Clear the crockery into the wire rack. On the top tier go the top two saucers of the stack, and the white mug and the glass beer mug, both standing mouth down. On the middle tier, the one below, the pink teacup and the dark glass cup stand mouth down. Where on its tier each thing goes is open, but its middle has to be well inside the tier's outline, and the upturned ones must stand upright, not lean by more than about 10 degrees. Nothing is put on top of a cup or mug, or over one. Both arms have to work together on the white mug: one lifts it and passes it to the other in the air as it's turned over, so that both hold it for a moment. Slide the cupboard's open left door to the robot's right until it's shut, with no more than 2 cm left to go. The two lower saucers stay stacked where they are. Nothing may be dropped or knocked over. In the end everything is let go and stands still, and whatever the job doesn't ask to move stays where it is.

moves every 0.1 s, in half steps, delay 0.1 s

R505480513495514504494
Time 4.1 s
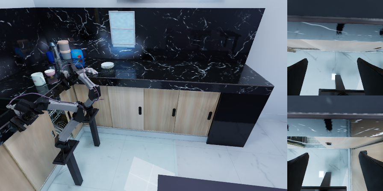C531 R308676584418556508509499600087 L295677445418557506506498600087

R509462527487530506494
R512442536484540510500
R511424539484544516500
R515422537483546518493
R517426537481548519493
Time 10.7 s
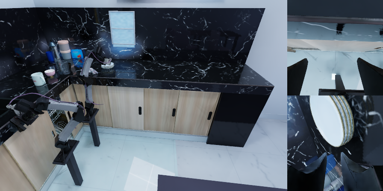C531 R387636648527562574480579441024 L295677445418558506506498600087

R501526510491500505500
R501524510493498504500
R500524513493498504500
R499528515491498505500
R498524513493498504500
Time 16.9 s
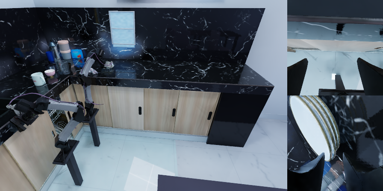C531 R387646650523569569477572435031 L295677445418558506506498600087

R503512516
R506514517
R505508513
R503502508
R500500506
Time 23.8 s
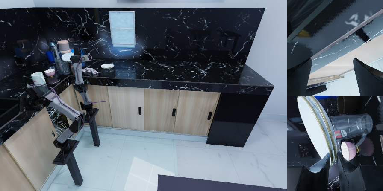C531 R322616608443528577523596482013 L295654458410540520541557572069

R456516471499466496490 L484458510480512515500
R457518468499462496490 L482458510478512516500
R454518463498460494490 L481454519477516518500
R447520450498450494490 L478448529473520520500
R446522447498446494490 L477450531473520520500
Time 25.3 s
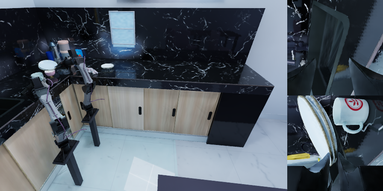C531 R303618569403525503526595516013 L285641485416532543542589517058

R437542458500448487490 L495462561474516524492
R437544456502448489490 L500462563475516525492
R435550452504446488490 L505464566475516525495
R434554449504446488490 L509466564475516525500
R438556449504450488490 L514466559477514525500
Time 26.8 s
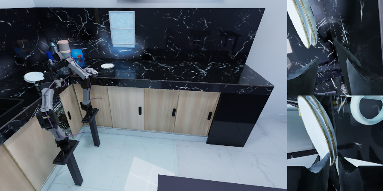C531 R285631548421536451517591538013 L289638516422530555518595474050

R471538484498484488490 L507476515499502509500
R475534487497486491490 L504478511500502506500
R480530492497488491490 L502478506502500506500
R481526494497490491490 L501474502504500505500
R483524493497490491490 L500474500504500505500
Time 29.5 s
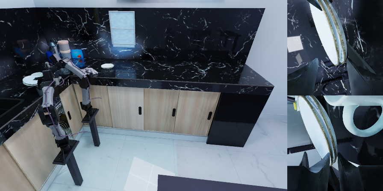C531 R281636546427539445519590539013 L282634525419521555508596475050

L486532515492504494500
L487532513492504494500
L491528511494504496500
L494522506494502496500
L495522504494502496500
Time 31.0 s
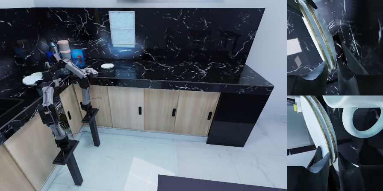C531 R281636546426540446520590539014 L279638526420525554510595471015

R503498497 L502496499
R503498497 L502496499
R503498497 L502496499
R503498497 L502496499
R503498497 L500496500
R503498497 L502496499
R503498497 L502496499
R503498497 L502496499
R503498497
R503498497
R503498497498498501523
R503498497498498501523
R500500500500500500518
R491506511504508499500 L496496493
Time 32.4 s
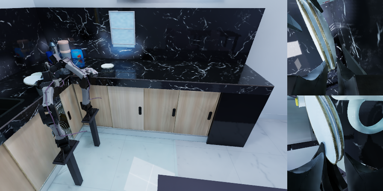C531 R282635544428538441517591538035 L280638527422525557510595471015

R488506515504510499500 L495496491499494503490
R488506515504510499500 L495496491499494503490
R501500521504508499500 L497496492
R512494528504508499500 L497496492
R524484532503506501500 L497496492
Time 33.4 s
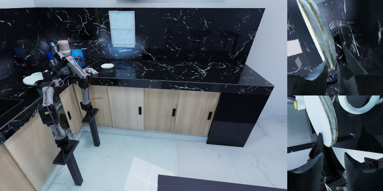C531 R291632552426540447521590539038 L279638527420525555509595470014

R514468535532520525500 L546494516509520495490
R522464539537528528500 L554492516511522494490
R527462543539534527500 L562494515514526491490
R529462547539538527500 L567502517513528489490
R526462552538540525500 L574512524512532485490
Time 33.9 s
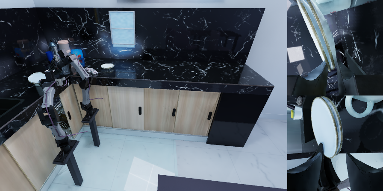C531 R295627556415537463514584552042 L288636530427523564506596474014

R525464555536540524500 L577518529511536483490
R528462556536542524500 L582528531508538480490
R531460555535542522500 L585536532506538479490
R522470545526534514500 L561530524504528482490
R524470547524534515507 L561540524502526482490
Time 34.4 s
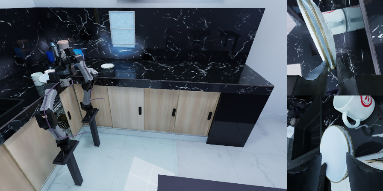C531 R303619562404527489513574566042 L303638536444524579508597477014

R527472550524536515507 L565548524500526481490
R521476544519532513505 L555540519501522483490
R531470542522534514500 L557542519500522481490
R541464545522538516500 L561548517499522479490
R535468541520532514500 L551542514500518481490
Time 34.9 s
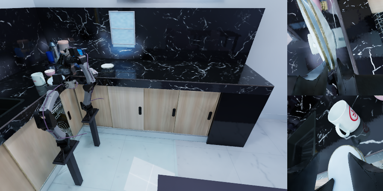C531 R311613568402516511519565573049 L315647540458530586512595473014

R542468543520534514500 L549550515497518480490
R546468550522540514500 L551560514497518480490
R538472548517536511500 L542548511498514482490
R550470555517542513509 L537554509496510482490
R560468558517544513509 L532560506494506481490
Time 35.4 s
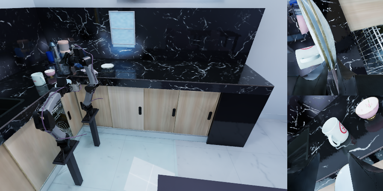C531 R319609572404506528526559576051 L322656543468536588517593468014

R546474550514538510505 L525554504495504485490
R555476555514542510500 L520562502492500484490
R558482565513546508500 L517572501492498484490
R549484557510540505500 L515562499493498485490
R541496571509544497507 L507570496491492486490
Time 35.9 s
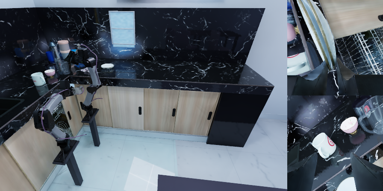C531 R330604579412495548538554575057 L326668544472544586522590462014

R531502585508548491507 L502572493489488487490
R519506574505540490500 L500562494492488488490
R495514580504544482507 L492568490490484489490
R472522586504548473507 L485576488489480491490
R465520571502538476500 L486566490491482492490
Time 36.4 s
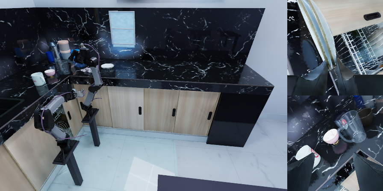C531 R336604590424495564554550568068 L327680543470550581529586458014

R442524564503536472510 L478566486490478495490
R433526559506538466510 L472564480492474496490
R443524549505534471506 L472556480492474496490
R433528544506532468500 L466560474493472498490
R427530540508530468500 L461558471493468498490
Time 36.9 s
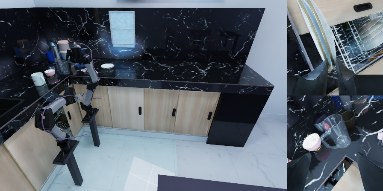C531 R326609600436506577573537557079 L323690540462554575535583457014

R435526533507526470500 L463554470494470500490
R430532530508526468507 L460550469494468500490
R431532526509524470507 L457546468496468501490
R441530524509524471500 L457544468496468501490
R460520520508520480500 L466536474496474501490
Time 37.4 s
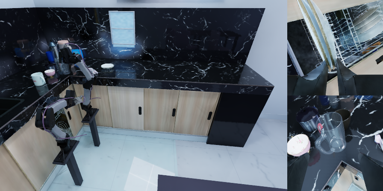C531 R311615605449514585586518548086 L318699536450556566541582461014

R465516516507518483500 L470530474496478501490
R468516513508516485500 L473528477497480503490
R472512512506516485500 L473528477497480503490
R474514511506514487500 L475526477496480501490
R476510510505512490500 L478524478496482501490
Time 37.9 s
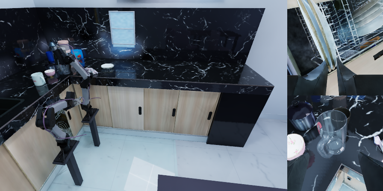C531 R304619606456517588590507543086 L315701534445556562542583463014

R482508508506510492500 L478524478496484501490
R480510509505510490500 L478524480496484501490
R475512508505510490500 L478524480496484501490
R473514507504510488500 L481522481496484501490
R479512505505510490500 L483520482496486501490
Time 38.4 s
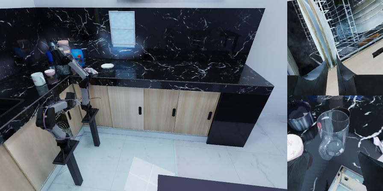C531 R301620607460517590591503541086 L313703532442555559543583465014

R485508505504508494500 L484520484496488501490
R494504506503508497500 L486518484496490501490
R496502506503506497500 L487518486496490501490
R497500505501506497500 L487516486496490501490
R497502505501506497500 L487516487498490501490
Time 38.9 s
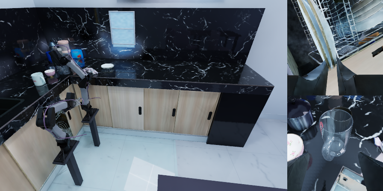C531 R299621607461517591592500540086 L313704532440555558544583465014

R496500506502506499500 L488514489498492501490
R497498503 L493508492
L497502497
hold
hold
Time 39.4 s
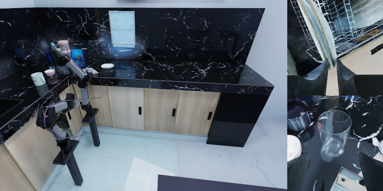C531 R299621608464517592593498537086 L311705530438556555545583467014

hold
hold
hold
hold
hold
hold
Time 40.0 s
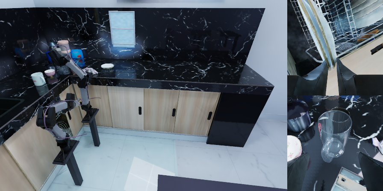C531 R299621608464517592593498537086 L311705530438556555545583467014

hold
L484494510503496501490
L468490519504490501490
L457486527505486503490
L451476536508486504490
L448474539510486503490
L445476538508486504490
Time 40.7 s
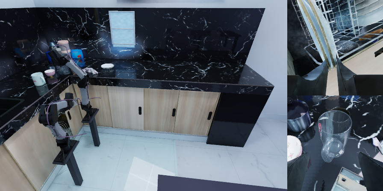C531 R299621608464517592593499537086 L303707534432554549547584472014

L446478540506490504490
L446480541506492504490
L450480545506496504490
L453482548
L456484551501504504490
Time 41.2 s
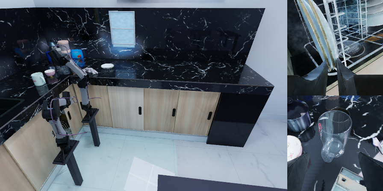C531 R299621608464517592593499537086 L292708538427553543548585478014

L459484554501508504490
L461486560499512504490
L464488561499516503490
L465488565499518503490
L469486563499520504490
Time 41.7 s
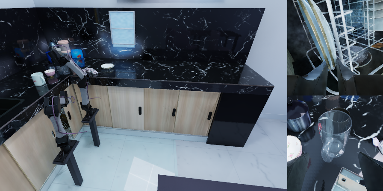C531 R299621608464517592593499537086 L282712546426553541547585474014

L480480553501518504490
L484482548499518504490
L486482547501516504490
L488482544503514501490
L488484540503514501490
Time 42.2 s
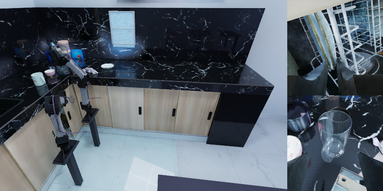C531 R299621608464517592593499537086 L278713551427553543544585470014

L490486539503514501490
L492486539503514501490
L494488538500514500490
L494492538500516500490
L494494538500516500490
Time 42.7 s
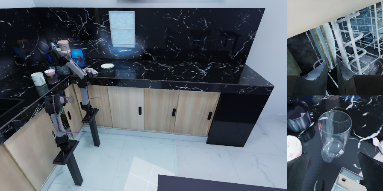C531 R299621608464517592593499537086 L276714554428553545542585467014

L496494533502514499490
L500492530502512499490
L503492527503512497490
L503494527503512497490
L503494527503510497490
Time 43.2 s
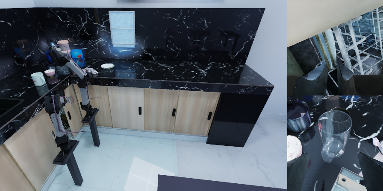C531 R299621608464517592593499537086 L275714555428553545541585466014

L505492526503510497490
L503492522502508499490
L503492514502506499490
L503492508
L501492504
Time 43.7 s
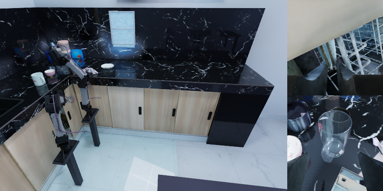C531 R299621608464517592593499537086 L275714558431553549540584465014

L500492500
L498492501
L499492498
L499494498
L499496498
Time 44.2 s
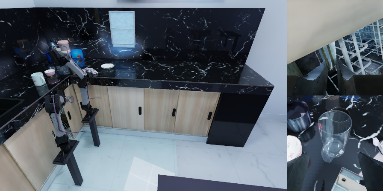C531 R299621608464517592593499537086 L275713558431553550540585465014

L499496498
L499496498
L499496496
L499496496
L499496498
L499496498
L499496498
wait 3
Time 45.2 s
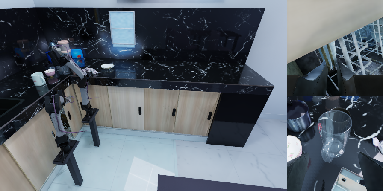C531 R299621608464517592593499537086 L275713558431553549540585465014

R494508519 L500498500500500500514
R488514540 L500498500500500500513
R486524553499498492500 L500498500500500500510
R484526554500496487500 L504508499
R476524553500494487500 L514502491
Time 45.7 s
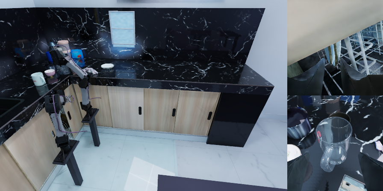C531 R297621616466515593594504534086 L275712558430552549540585466027

R474526553500492487500 L524494483
R472526554501492489500 L531486475
R468530555498492488500 L539484472
R473528545498492488500 L543500471506494494500
R472526537498492488500 L544520468513486489500
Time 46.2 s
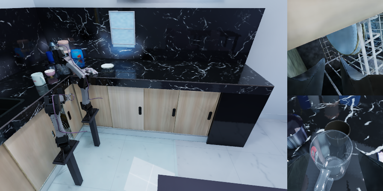C531 R294623626465514593594503535086 L278705556429550550538587468026

R475526527498494488500 L542518469523478486500
R479526524499496490500 L542518467526474485500
R481524519497498492500 L542518469532470483506
R486524515497498491500 L545520466536468481506
R487522513497500491500 L545522464538468481500
